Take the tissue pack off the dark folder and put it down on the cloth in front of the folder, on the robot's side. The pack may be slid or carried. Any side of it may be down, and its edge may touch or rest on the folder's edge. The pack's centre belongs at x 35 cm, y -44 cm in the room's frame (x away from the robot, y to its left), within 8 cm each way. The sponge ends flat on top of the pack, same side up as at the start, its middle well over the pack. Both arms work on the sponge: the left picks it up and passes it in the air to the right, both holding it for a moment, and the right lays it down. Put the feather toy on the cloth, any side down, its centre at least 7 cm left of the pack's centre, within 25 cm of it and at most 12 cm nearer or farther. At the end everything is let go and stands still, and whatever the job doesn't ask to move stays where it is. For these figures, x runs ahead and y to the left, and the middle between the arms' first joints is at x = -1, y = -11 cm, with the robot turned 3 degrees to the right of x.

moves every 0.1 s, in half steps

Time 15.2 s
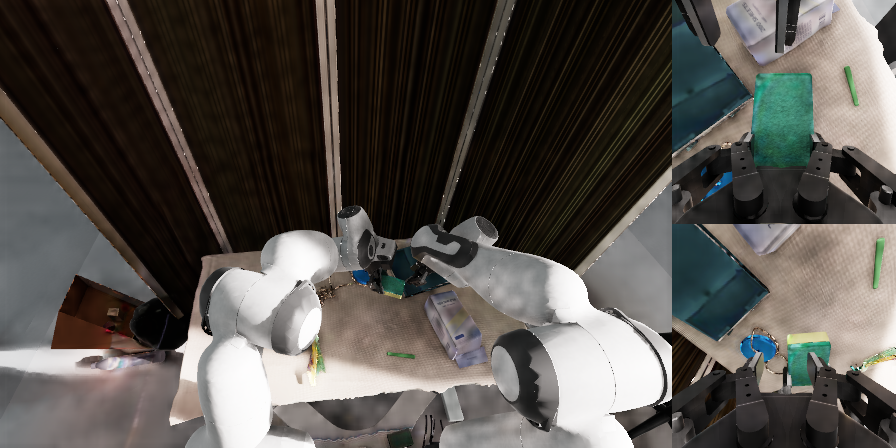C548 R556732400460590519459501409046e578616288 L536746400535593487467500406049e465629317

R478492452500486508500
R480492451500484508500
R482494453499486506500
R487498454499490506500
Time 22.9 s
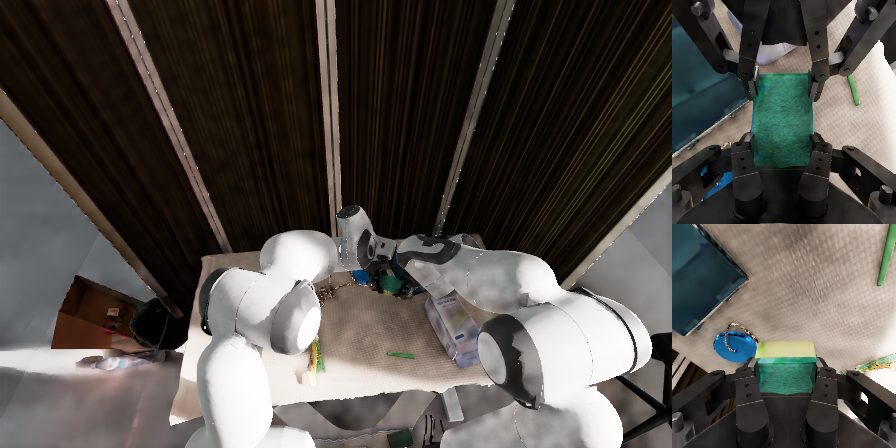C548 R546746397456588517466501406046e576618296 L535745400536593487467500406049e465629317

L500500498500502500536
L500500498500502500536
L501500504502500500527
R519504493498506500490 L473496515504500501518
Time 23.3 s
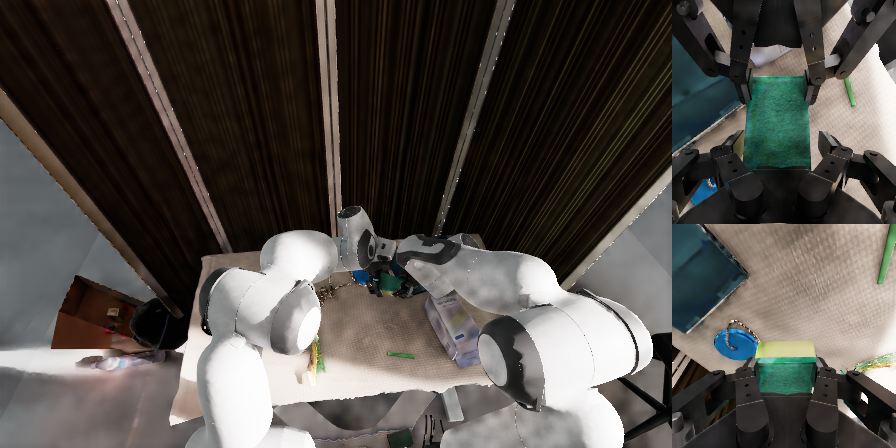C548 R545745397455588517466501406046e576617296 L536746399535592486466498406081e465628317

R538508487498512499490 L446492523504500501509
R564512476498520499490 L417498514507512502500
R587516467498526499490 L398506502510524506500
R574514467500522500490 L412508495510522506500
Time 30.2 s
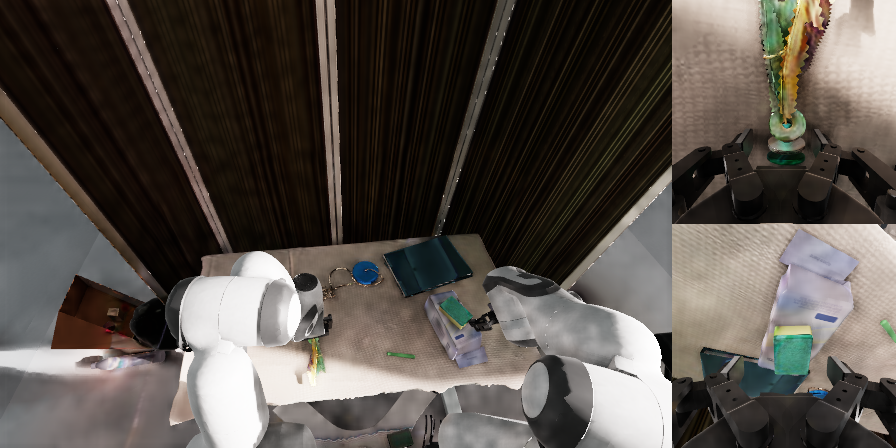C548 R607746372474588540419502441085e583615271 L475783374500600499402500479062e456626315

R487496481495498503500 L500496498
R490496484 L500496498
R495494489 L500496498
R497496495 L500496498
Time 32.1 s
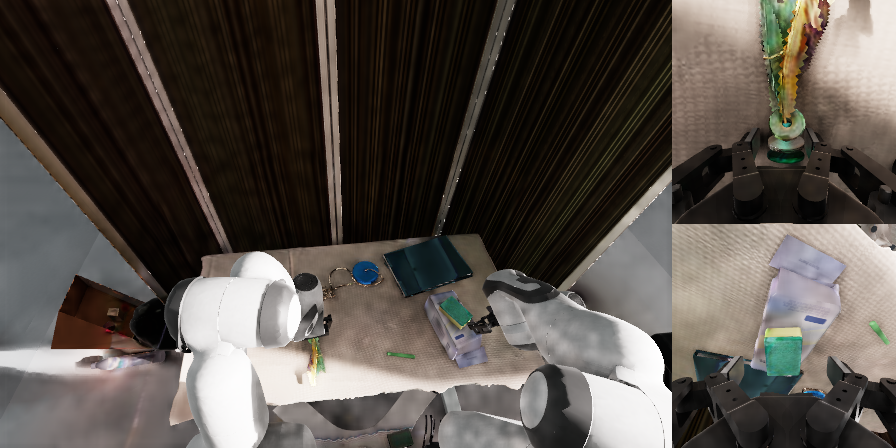C548 R605745369472588538420500441085e582615269 L475782374500600500402500479043e456626315

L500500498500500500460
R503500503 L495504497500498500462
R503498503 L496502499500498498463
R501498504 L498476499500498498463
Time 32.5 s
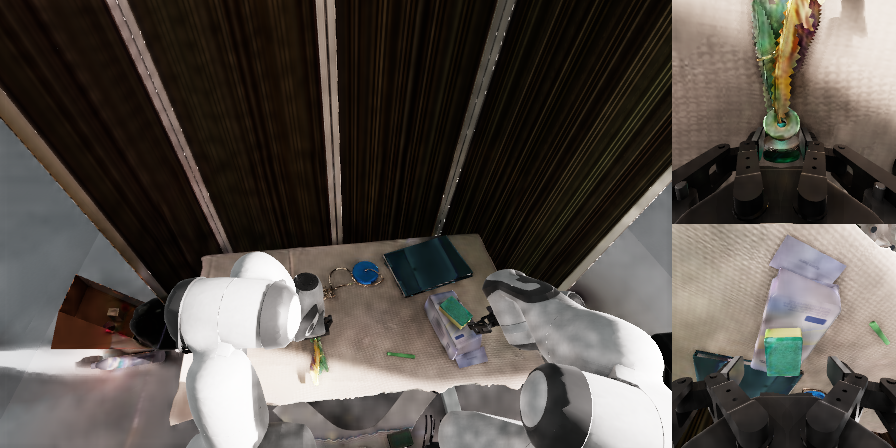C548 R605745369472588537420500441085e582615269 L475782374499600500402499479038e456625313

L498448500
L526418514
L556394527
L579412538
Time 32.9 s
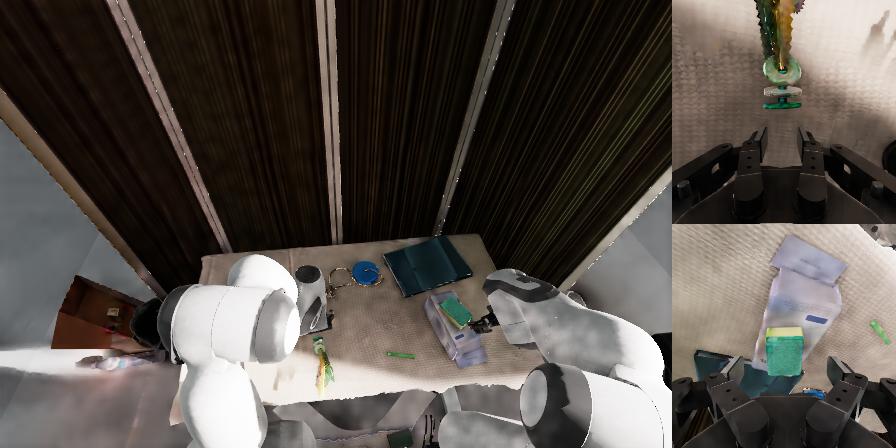C548 R606745370472588538420500441085e582615269 L478773375499600499403499477029e457622307

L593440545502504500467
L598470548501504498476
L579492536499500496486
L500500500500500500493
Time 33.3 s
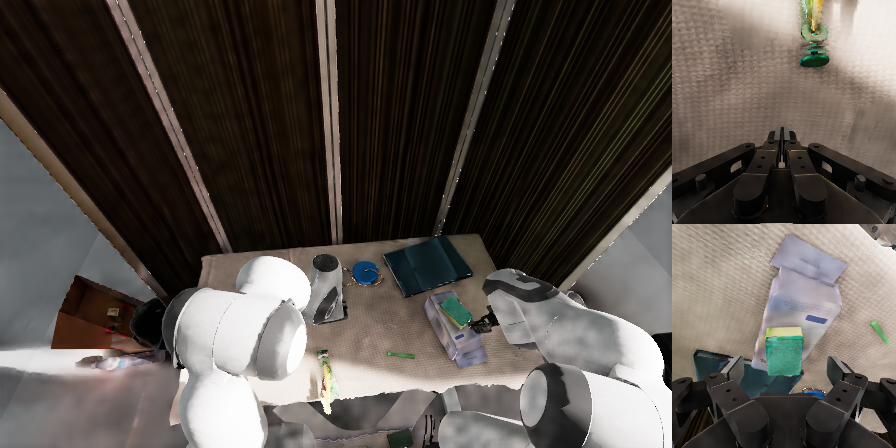C548 R605745370472588537420500440085e582615269 L489766379499600501402499479002e460621303

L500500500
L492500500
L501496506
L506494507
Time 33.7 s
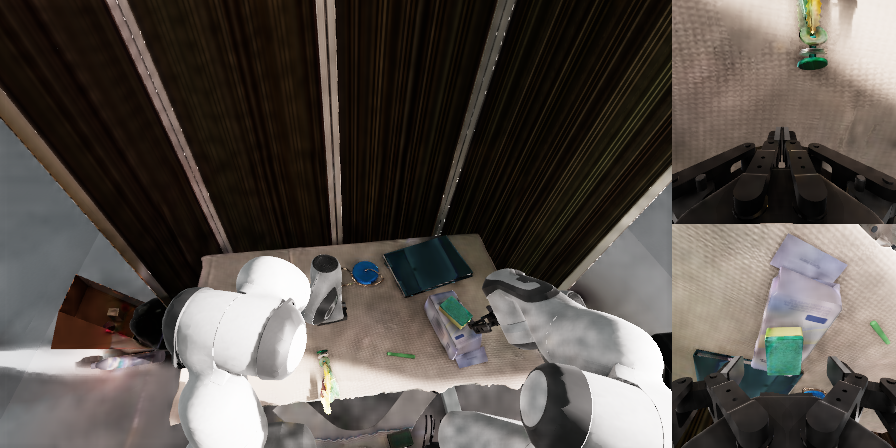C548 R605745370472588537420500440085e582615269 L488766378498600500402498478002e459621304

L506494507
L502496491502502500540
L499498478502502500540
L494502452501500498540
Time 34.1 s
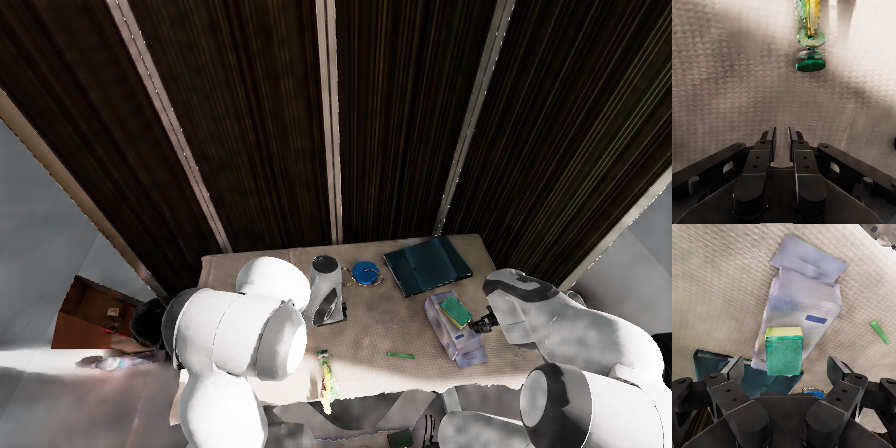C548 R605745370472588537420500440085e582615269 L487767377498600500402498478019e460621303

L492504432501500498540
L490504416503498495538
L487502406505498495529
L490498433507500494519
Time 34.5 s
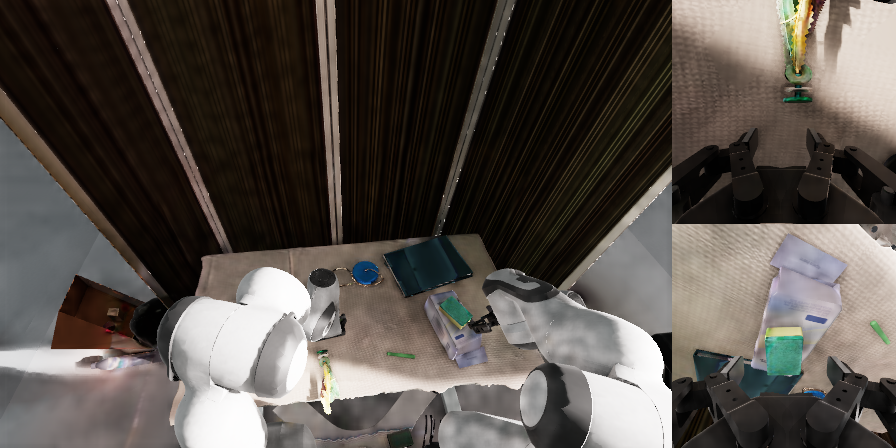C548 R605745370472588537420500440085e582615269 L485769365498600498403497476057e460619297

L489510439507500494510
L492520449507500494500
L496522460505502495500
L502532473505502495500
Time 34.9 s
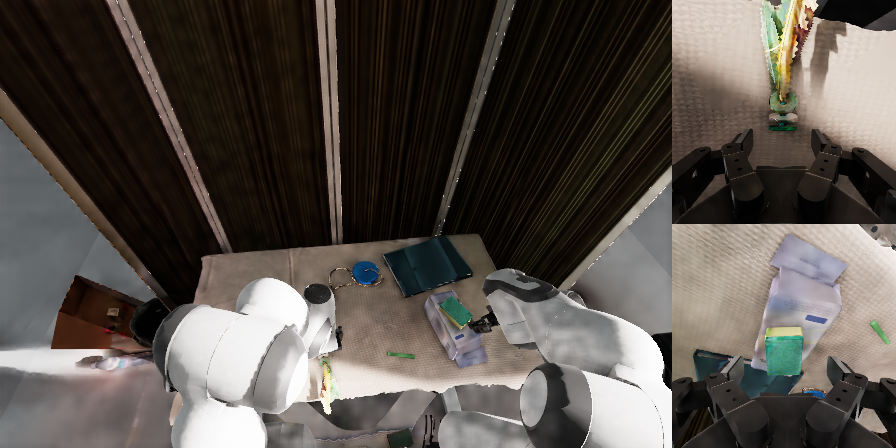C548 R605745370472588537420500440085e582615269 L483771356498600499403498476062e461618294

L506536490505502495500
L511538502505502495500
L510542506
L512538507
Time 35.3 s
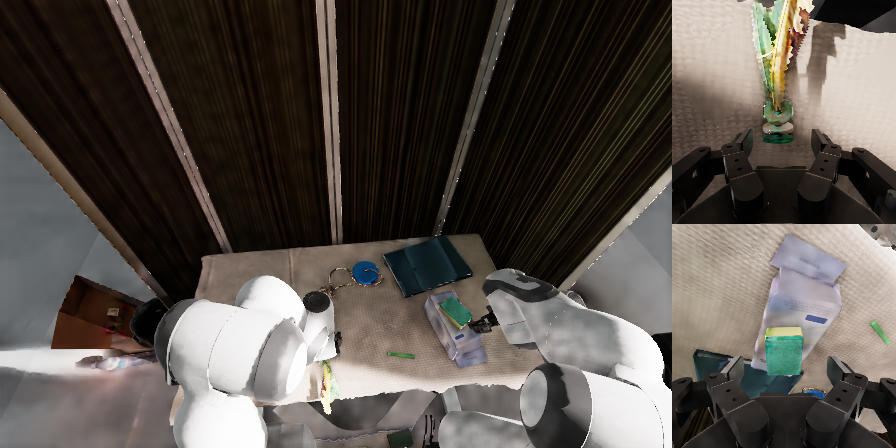C548 R605745370472588537420500440085e582615269 L482775354498600500403498477062e460619297

L513536509
L517532510
L520530514
L520530516
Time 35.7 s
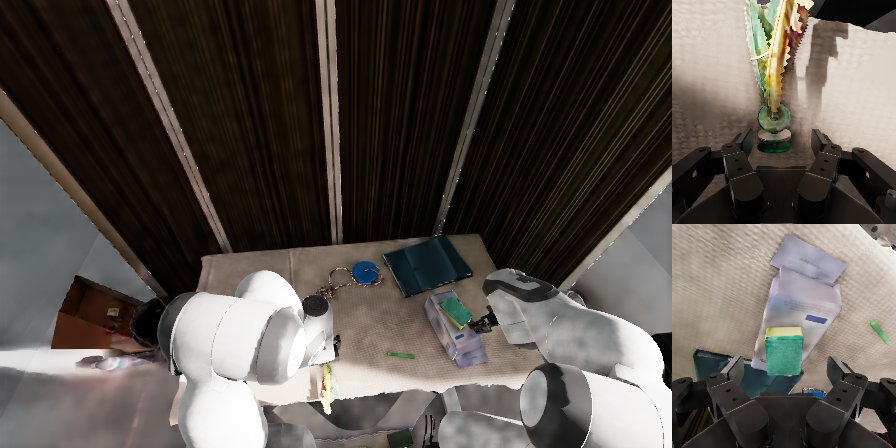C548 R605745370472588537420500440085e582615269 L481778353498600500403498476062e459620302

L520530516
L518524516
L518520516
L516514517
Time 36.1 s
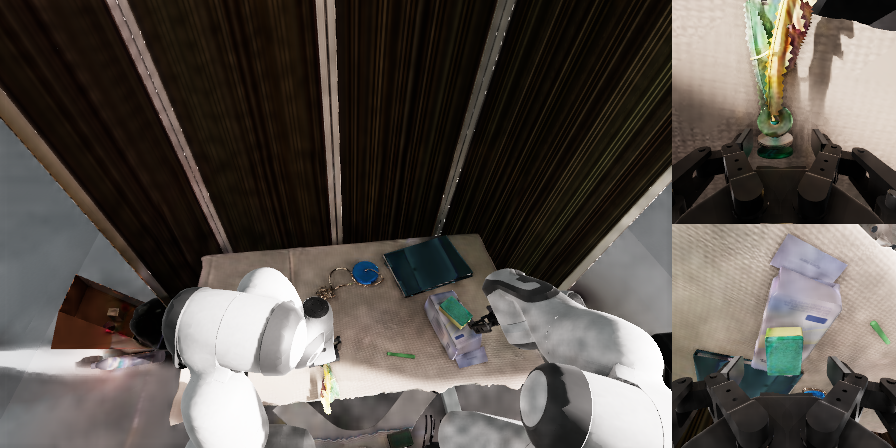C548 R605745370472588537420500440085e582615269 L482781353498600500403498476062e459621305

L516512517
L516510517
L516510517
L514510513
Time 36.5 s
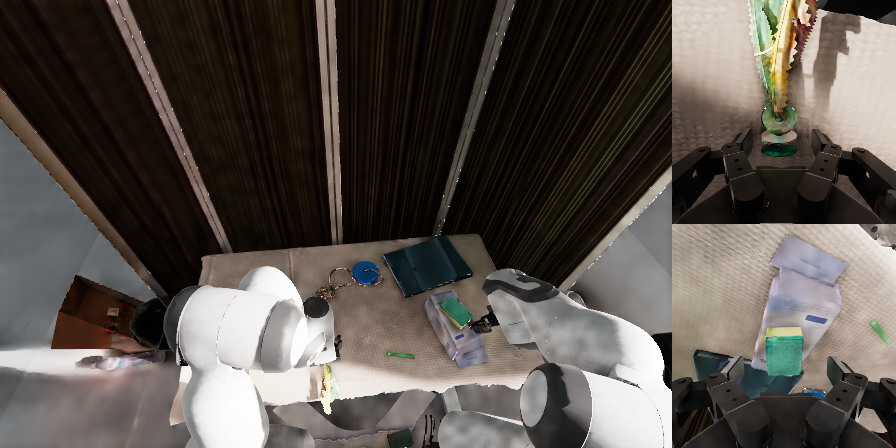C548 R605745370472588537420500440085e582615269 L483781355500600501403500476062e460622306

L510508508
L505506505
hold
hold
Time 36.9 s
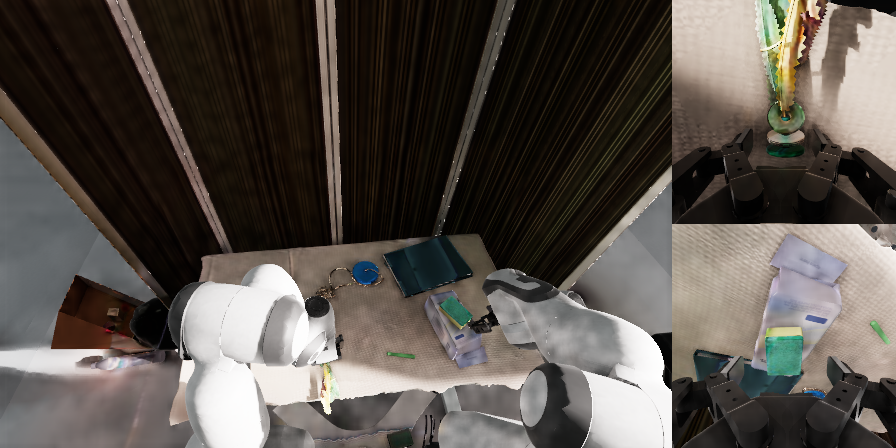C548 R605745370472588537420500440085e582615269 L484782356501600501403501476062e460623308

hold
L498496499
L498496499
L498496499
L498496499
L498496499
L498496499
L498496499
L500496502500500502460
L501496504500500502460
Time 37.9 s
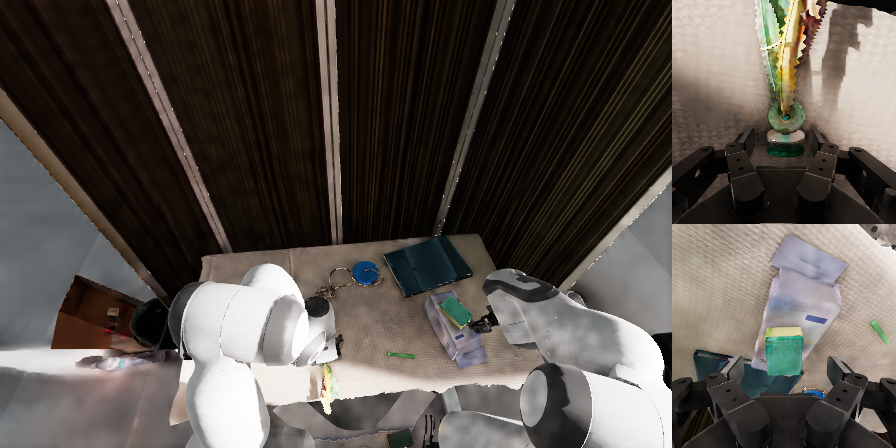C548 R605745370472588537420500440085e582615269 L484782356500600501403501476053e460623308

L501496504500500502460
L505498503500500500460
L504502501500500500462
L506502499498500500464
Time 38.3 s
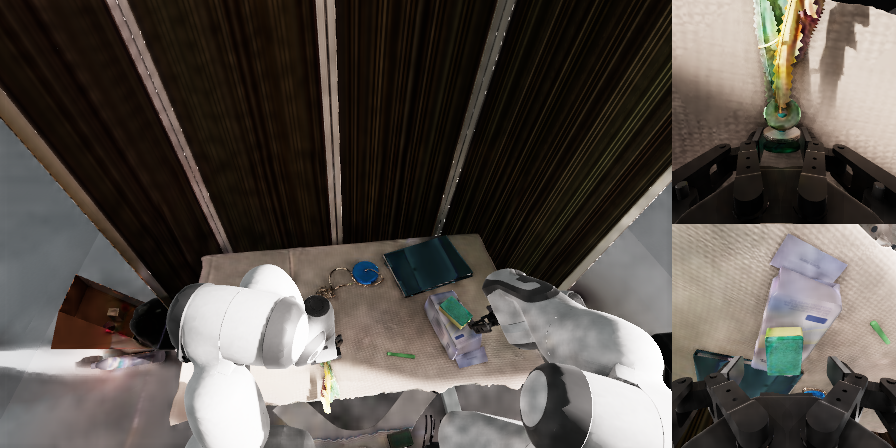C548 R605745370472588537420500440085e582615269 L484781356500600501403500476037e460622307

L504478499498500500464
L504452499498500500464
L509428510
L509408520
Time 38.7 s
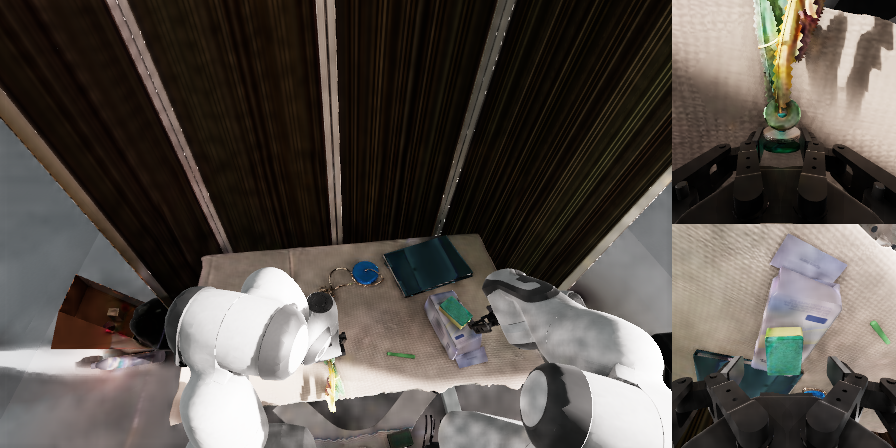C548 R605745370472588537420500440085e582615269 L487777357501600501403501475037e460621303

L524420537
L539438548
L548460552
L557482556
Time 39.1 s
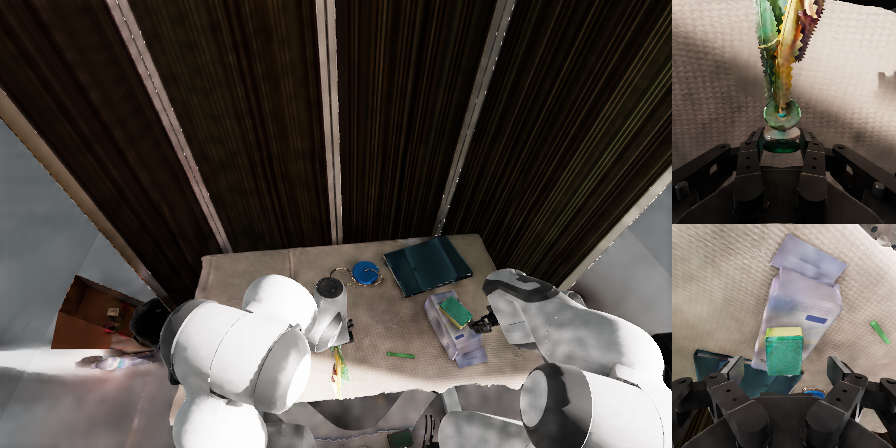C548 R605745370472588537420500440085e582615269 L493767364500600503403501477037e462618295

L564494559
L570504561494500499490
L577510562493500498490
L580514565494498499490
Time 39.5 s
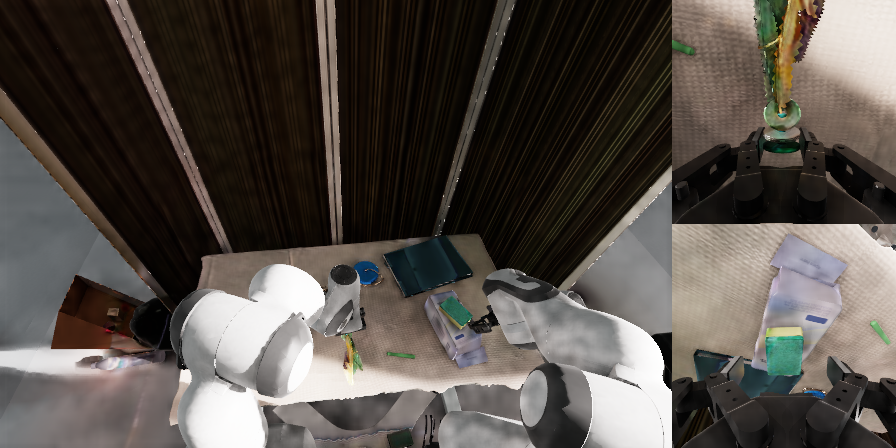C548 R605745370472588538420500440085e582615269 L503765373500600504403501477037e463620301

L576514566492498500490
L574514568492498500490
L573514571492500500490
L571514571494500501490
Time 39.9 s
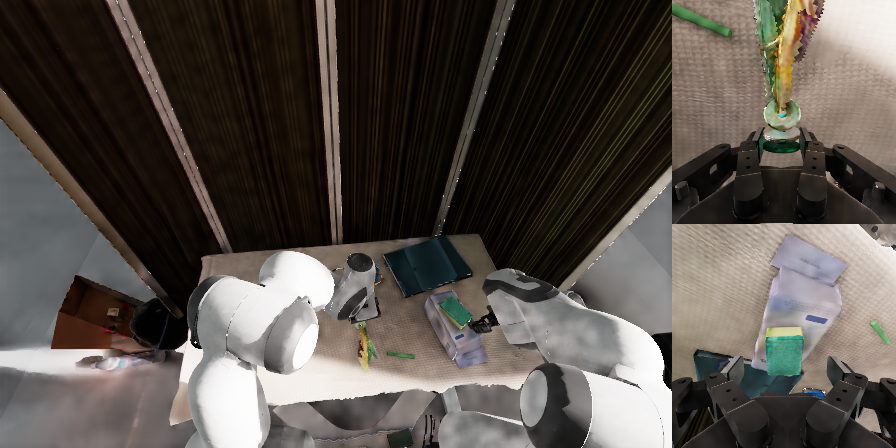C548 R605745370472588538420500440085e582615269 L514765382501600503403502477037e465624310

L571514571
L573514573
L573514571
L573514573
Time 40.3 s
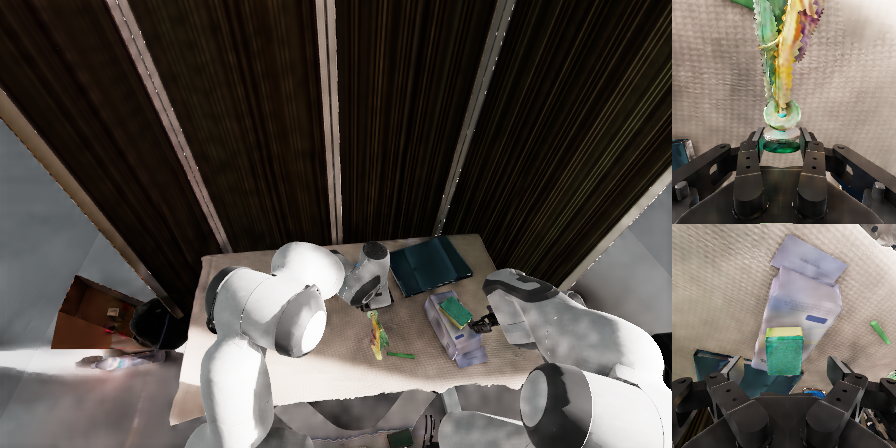C548 R605745370472588538420500440085e582615269 L525765391501600503403502477037e468630318

L574514575
L571516573
L564534569
L556550560
